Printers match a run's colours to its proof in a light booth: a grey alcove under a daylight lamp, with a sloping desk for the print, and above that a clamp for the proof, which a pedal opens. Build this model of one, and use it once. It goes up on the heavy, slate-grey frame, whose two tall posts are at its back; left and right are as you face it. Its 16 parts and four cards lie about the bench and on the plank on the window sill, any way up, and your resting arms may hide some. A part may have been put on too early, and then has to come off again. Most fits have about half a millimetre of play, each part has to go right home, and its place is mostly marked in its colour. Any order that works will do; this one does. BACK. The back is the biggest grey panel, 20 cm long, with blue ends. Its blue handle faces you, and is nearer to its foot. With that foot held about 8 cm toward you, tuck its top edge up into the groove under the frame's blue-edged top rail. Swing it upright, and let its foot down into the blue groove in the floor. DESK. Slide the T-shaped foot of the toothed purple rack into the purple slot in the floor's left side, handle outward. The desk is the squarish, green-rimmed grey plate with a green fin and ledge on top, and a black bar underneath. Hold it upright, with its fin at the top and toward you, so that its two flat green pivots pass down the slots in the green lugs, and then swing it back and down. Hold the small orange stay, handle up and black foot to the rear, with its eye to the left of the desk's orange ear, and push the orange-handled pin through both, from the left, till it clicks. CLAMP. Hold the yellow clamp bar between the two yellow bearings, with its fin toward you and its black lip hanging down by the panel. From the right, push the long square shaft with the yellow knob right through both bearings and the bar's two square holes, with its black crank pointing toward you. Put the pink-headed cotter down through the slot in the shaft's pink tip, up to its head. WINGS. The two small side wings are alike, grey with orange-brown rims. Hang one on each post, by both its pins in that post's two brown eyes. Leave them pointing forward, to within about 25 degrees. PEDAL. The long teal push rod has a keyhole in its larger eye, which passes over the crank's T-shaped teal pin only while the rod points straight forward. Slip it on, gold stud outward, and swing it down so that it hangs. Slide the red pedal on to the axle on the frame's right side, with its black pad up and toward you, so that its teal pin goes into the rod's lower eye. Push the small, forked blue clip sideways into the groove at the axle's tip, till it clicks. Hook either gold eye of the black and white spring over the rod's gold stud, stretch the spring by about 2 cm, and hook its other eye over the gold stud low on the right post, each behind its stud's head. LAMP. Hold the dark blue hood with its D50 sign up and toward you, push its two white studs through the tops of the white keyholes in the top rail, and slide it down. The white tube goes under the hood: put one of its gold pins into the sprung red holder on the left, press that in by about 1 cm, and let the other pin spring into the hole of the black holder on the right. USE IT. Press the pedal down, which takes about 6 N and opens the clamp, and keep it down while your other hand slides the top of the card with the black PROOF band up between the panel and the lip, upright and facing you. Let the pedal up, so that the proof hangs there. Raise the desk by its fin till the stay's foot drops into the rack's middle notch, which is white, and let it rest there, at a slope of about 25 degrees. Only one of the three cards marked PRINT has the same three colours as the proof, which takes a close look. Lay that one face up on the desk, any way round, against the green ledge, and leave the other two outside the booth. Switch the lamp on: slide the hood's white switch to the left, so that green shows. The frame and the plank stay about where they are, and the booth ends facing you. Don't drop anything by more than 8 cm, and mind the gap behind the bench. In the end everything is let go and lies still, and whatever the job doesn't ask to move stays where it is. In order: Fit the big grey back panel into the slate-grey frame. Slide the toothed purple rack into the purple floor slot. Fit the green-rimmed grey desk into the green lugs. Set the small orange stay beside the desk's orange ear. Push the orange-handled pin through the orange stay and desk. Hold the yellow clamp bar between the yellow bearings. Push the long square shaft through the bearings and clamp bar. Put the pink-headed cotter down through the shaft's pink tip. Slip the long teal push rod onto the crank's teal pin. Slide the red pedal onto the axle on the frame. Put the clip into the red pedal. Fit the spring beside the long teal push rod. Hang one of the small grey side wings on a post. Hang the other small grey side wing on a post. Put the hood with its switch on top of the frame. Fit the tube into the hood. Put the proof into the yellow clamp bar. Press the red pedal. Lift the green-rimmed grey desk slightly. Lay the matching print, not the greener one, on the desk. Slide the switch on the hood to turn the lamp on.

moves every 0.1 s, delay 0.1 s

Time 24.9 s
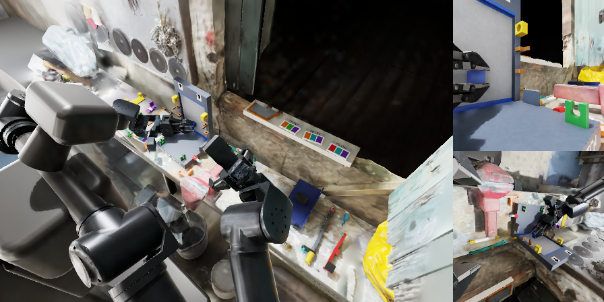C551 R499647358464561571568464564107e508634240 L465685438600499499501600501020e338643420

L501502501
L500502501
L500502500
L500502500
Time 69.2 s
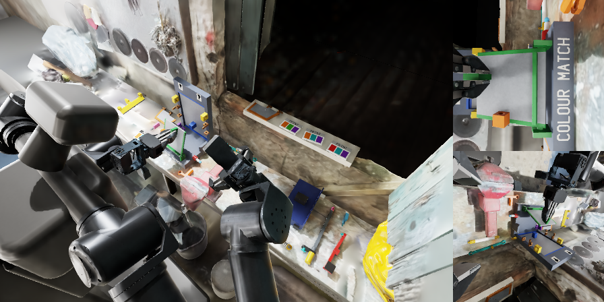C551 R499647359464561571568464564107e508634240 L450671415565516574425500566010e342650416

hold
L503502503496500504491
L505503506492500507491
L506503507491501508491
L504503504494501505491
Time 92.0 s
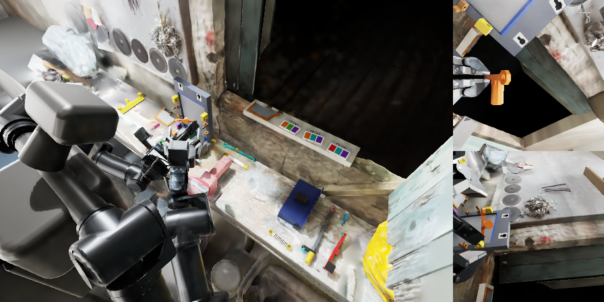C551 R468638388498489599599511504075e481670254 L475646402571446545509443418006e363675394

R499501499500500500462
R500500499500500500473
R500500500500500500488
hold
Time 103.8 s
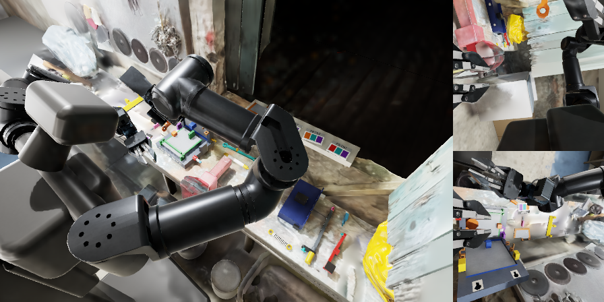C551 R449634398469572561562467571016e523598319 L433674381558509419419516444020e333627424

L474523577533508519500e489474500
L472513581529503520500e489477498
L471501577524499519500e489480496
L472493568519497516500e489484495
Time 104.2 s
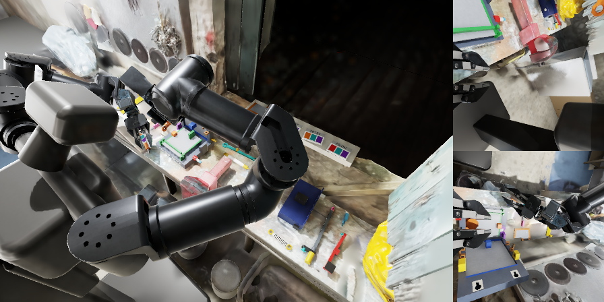C551 R449634398469572561562467571016e523598319 L420685410537558428409510461020e329618424

L476488556514496513500e491488496
L481489541509496510500e494492497
L489492525506497505500e496495498
L496496511503498502500e498498499
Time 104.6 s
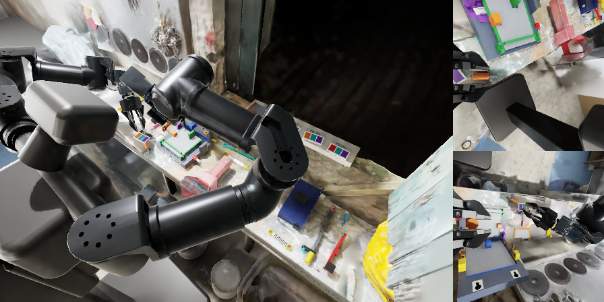C551 R449634398469572561562467571016e523598319 L411682429528576441409501458020e326613422

L498498503
hold
hold
hold
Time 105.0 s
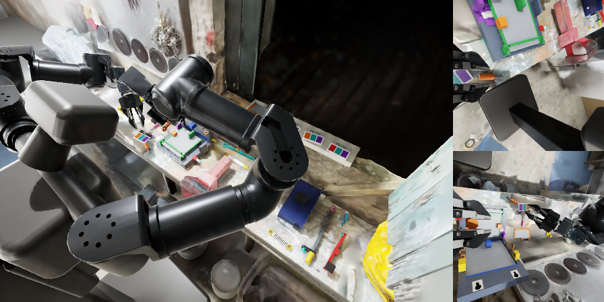C551 R449634398469572561562467571016e523598319 L410681431528577443410501457020e326613422

hold
L501516501e505504503
L501545501e515511508
L498554499e517514509
L495533497e510509505
L498510498
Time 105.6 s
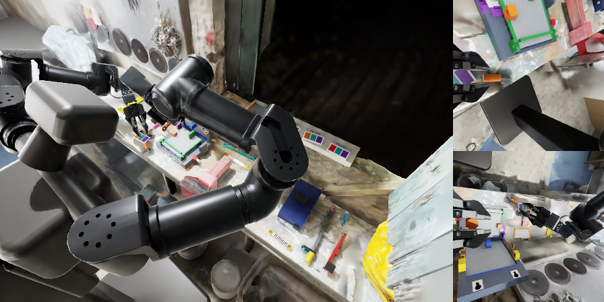C551 R449634398469572561562467571016e523598319 L410694431528577443410501457020e329616424

hold
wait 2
L502504498500500499509
L503507496500500500509
L502508494499500500507
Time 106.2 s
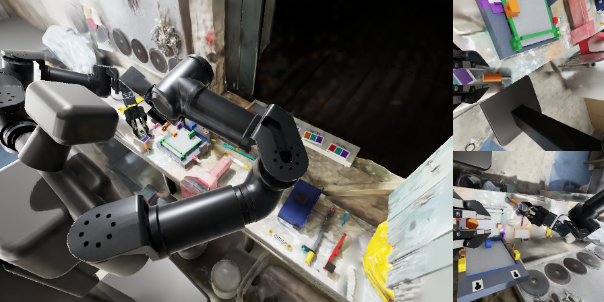C551 R449634398469572561562467571016e523598319 L411696431528577443410501457025e330617424

L502507494
L501507495
L501506496
L501504497
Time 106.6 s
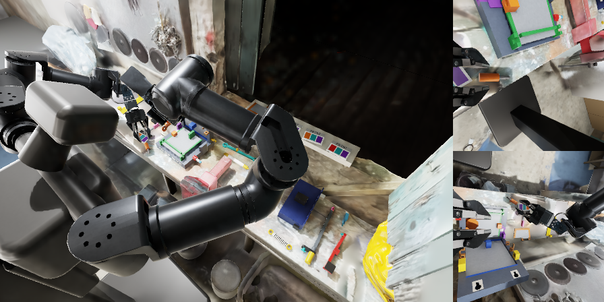C551 R449634398469572561562467571015e523598319 L411699429529576442410501457029e331617425

L501503497
L501504497
L501504496
L501504496
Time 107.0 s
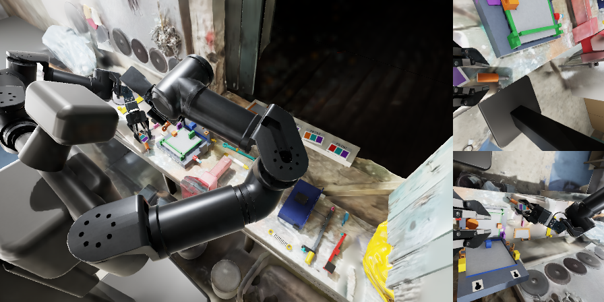C551 R449634398469572561562467571015e523598319 L412700428529576442410501457029e331618425

L501504497
L501504497
L501504497
L501504497
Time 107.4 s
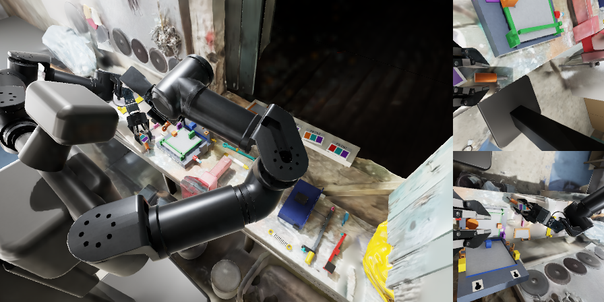C551 R449634398469572561562467571015e523598319 L412701427529576442410501457029e332618425

L501504497
L501503497
L501503497
L501503497
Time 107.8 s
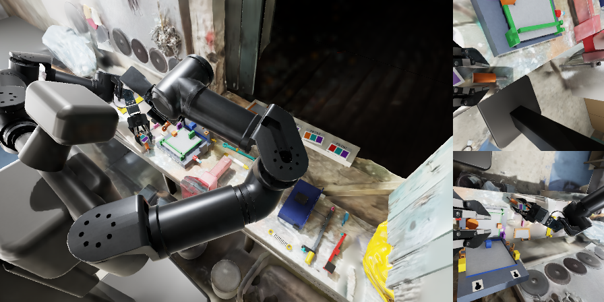C551 R449634398469572561562467571015e523598319 L413703426529576442410501457029e332619425

L501503496
L500503497500500500471
L500502498500500500471
L500501498500500500481
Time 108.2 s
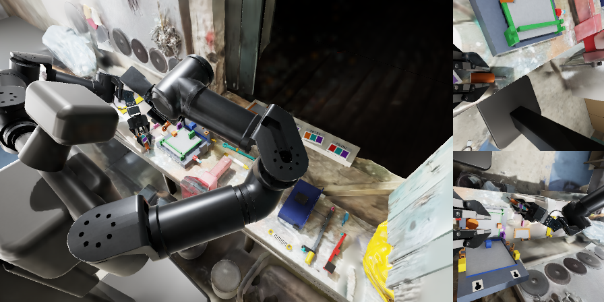C551 R449634398469572561562467571015e523598319 L413703426529577442410501457017e332619425

L500501498500500500485
L499501499500500501485
L499501500500500501485
hold
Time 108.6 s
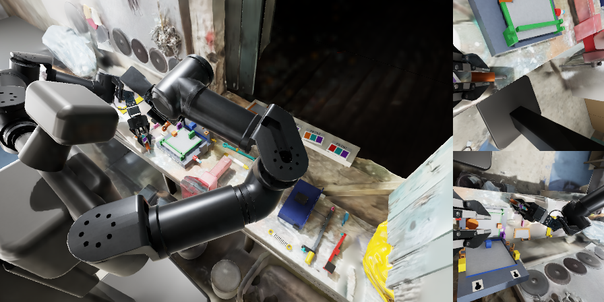C551 R449634398469572561562467571015e523598319 L413703425529577443410502457015e332619425

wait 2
L500492500
L500482500
L502466501
L503455502
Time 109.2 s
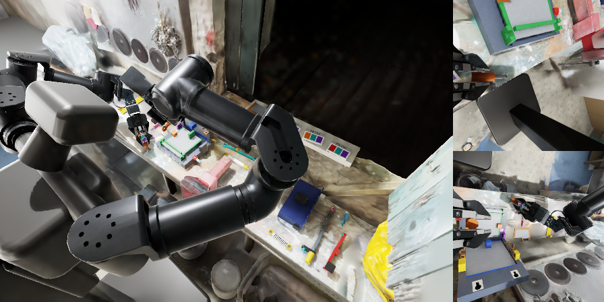C551 R449634398469572561562467571015e523598319 L412700425527577442410499457015e331618425

L504469502
L503488502
L501498501
L501498501
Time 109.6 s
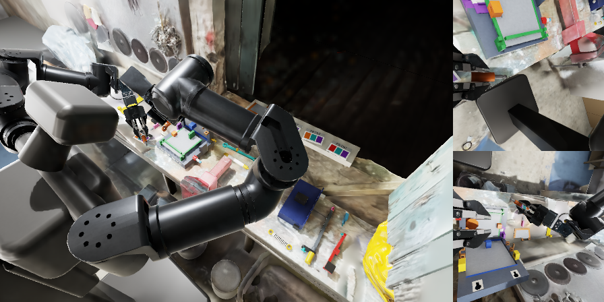C551 R449634398469572561562467571015e523598319 L413690425528577442410501457015e328615423

L501498501
L501498501
L501498501
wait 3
R500501503e500502501
R499504511500500501490e498506506
R497510521500501503490e495512512
R495517529500501504490e492517518
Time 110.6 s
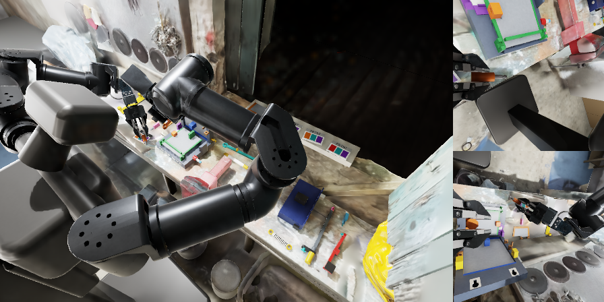C551 R449634401469571562562466570015e522600321 L413690425528577442410501457015e328615423

R493524536499501503490e489521522
R491530540498501503490e485525526
R489535541498500503490e482528527
R488540540e480531525
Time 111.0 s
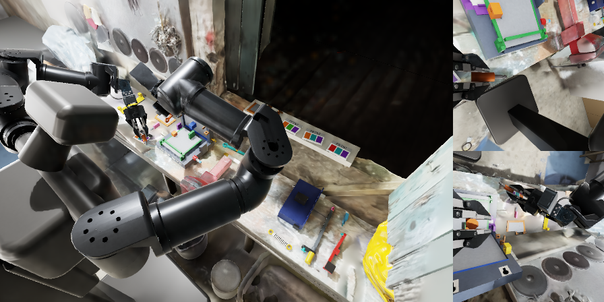C551 R447642417467570564565467569015e517608329 L413690425528577442410501457015e328615423

R486544537e478531524
R485545532498499500490e476531522
R485545527498499499490e476529519
R484541521498499499490e477525516
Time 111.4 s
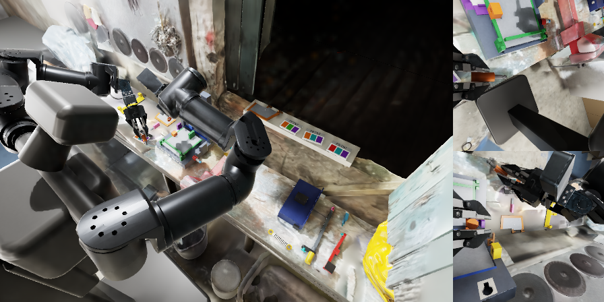C551 R444657433468570564564467569016e509619338 L413690425528577442410501457015e328615423

R486536516498499498490e480521513
R489527511e484516509
R492517505498499499490e490510505
R496509501e496505502
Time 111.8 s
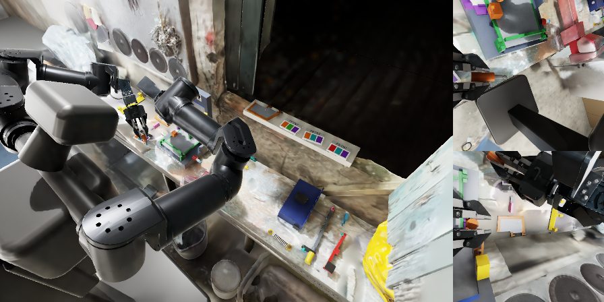C551 R439669440469572562563466570016e502626343 L413690425528577442410501457015e328615423

R498504499
R499503499
R500502499
R500502499
R500502499
R500502499
hold
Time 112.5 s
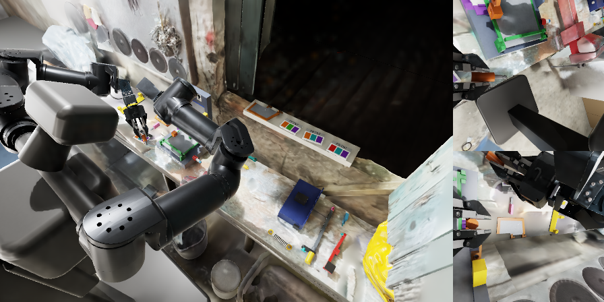C551 R439670440469572561562467571016e501627343 L413690425528577442410501457015e328615423

hold
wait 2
R498504500e501498500
R495514500500498500490e503491501
R497524502e504482502
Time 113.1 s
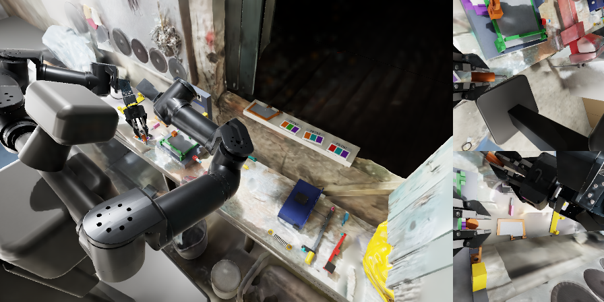C551 R437672439468572561562467571016e501626344 L413690425528577442410501457015e328615423

R508529504e505477502
R518525506500502498490e505478501
R519516506501503498490e504483500
R512505504e502491500
